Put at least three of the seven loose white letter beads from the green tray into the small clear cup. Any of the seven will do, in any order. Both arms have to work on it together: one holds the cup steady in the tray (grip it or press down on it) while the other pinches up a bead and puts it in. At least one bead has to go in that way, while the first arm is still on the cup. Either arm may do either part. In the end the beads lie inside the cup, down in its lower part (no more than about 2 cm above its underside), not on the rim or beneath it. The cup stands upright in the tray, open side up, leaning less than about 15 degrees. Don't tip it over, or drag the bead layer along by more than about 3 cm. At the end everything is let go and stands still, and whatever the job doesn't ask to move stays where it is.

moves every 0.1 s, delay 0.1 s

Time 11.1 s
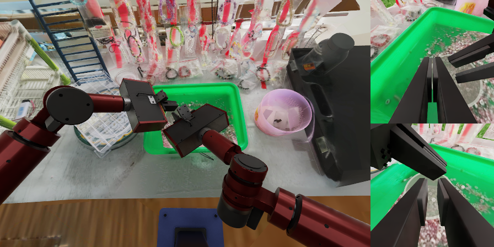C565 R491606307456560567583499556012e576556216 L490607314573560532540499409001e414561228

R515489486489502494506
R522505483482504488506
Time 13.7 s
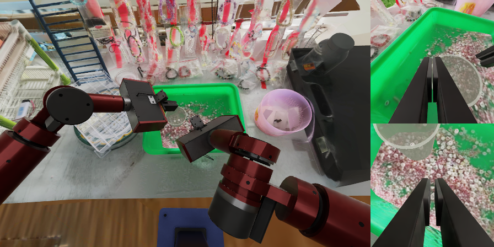C565 R504611295476586545588500548005e576552221 L490607314573560532540499409001e414561228

R487463511513498508500
R475476519514496508500
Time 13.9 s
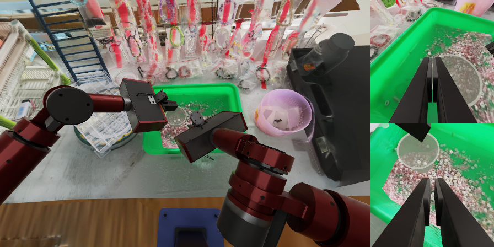C565 R502605297472581551587500549005e578553221 L490607314573560532540499409001e414561228

R464492526513495508500
R473507520513496508500
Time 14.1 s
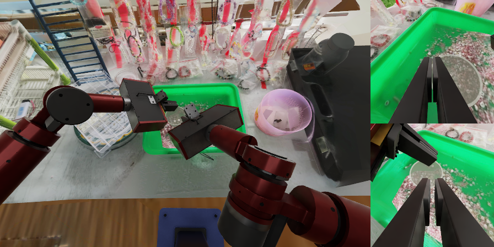C565 R496601302465573558585500552005e578553221 L490607314573560532540499409001e414561228

R486517512513496508500
R497520505507498504500
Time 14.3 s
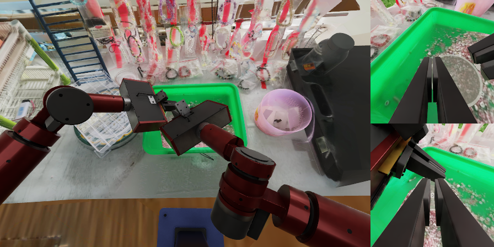C565 R490602306458564564584500555005e575553219 L490607314573560532540499409001e414561228

R501516502503500501500
R499507500501499501514
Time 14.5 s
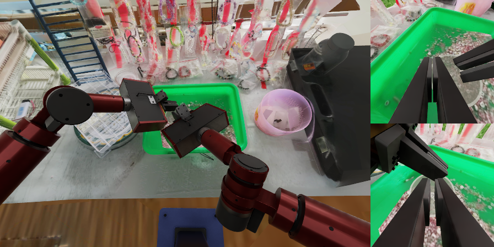C565 R490606307456560567583499555005e575555217 L490607314573560532540499409001e414561228

R500503499500499500506
hold
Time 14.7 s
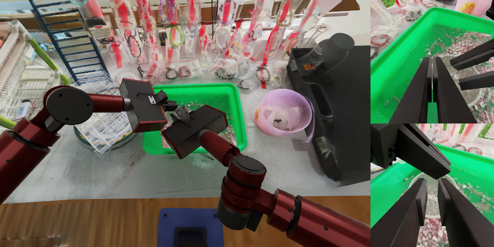C565 R490607307455560567583500556014e575555216 L490607314573560532540499409001e414561228

hold
hold
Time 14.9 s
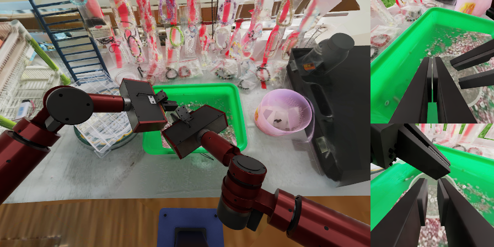C565 R490607307455560567583499556012e575555216 L490607314573560532540499409001e414561228

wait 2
R505487495 L500500500500500500514
R510473489 L500500500500500500513
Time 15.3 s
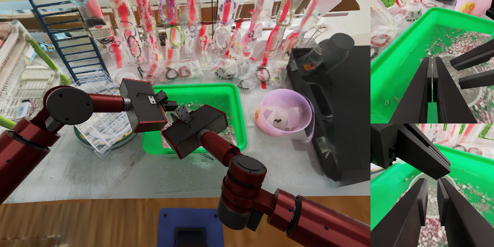C565 R490605306456560567583499556012e578556217 L490607314573560532540499408008e414561228

R526469480500500501522 L498489499500500500506
R540470472500500501522 L497479499
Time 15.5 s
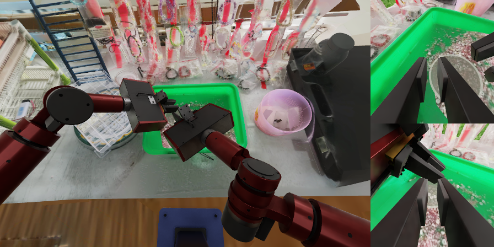C565 R493600303456560567583499556019e583558217 L490607314573560532540499408014e414561228

R538480476500501500508 L483473493500500500520
R529487482 L469470486500500500520
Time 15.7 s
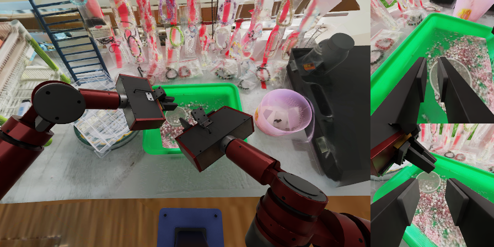C565 R501594297456560567583499556034e592563216 L488601313573560531540499408020e412562227

R514493490 L470478487501499500506
R504499498 L477485490
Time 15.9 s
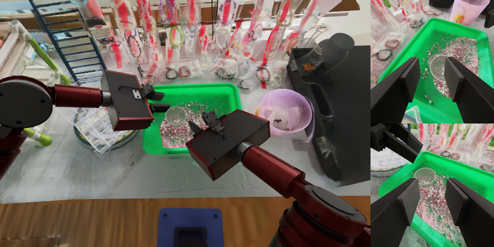C565 R506591294456560567583499555034e597565215 L480594310573560532540500408034e407565225

L488493495
L496498500
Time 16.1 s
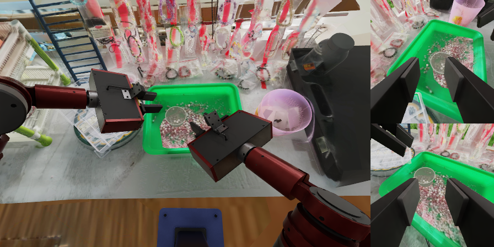C565 R506591294456560567583499555034e598565214 L478593308573560532540500409034e405566223

hold
hold
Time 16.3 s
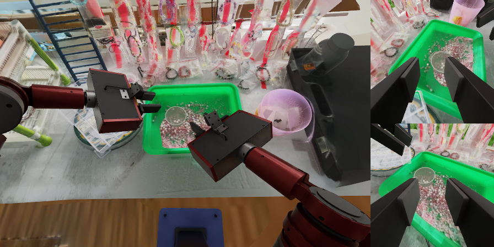C565 R506591294456560567583499555034e598565214 L477593308573560532541500409034e405566223

hold
hold
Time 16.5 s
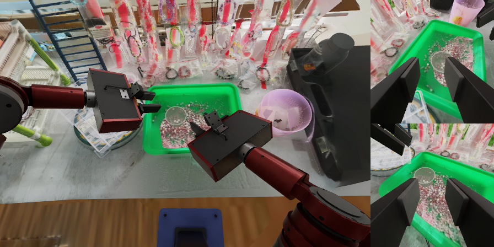C565 R506591294456560567583499555034e598565214 L477593308573560532541500409034e405566223

hold
hold
